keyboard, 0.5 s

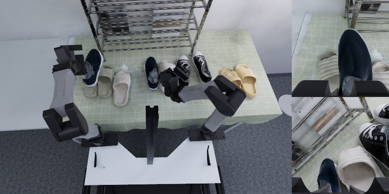R 101 794 557, 7 30 95, 76 61 -24, 42. L -350 701 523, -2 68 73, 100 -1 3, 7. Camera 879, -1 89 45, 100 1 0

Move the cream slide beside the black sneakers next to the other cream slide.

R> d5 f20 w40 e1 x1 L> x7
